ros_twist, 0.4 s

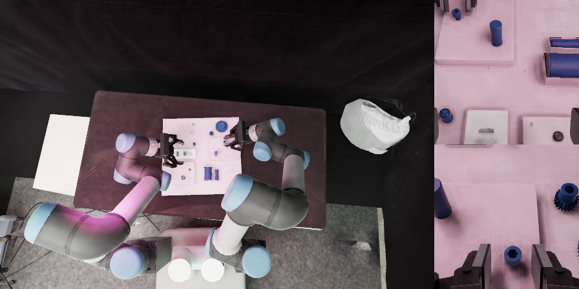R 530 -153 45, -2 71 -70, 100 2 0, 28. L 454 57 128, 2 -71 -71, -100 -3 0, 85. Camera 140 -86 1445, 26 -1 -97, -1 -100 1

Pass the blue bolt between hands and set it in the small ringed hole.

right_twist: {linear: {x: 0.002, y: 0.001, z: 0.001}, angular: {x: 0.00, y: 0.00, z: 0.00}}
right_gripper: {position: 0.000}
left_twist: {linear: {x: 0.000, y: 0.000, z: 0.000}, angular: {x: 0.00, y: 0.00, z: 0.00}}
left_gripper: {position: 0.085}
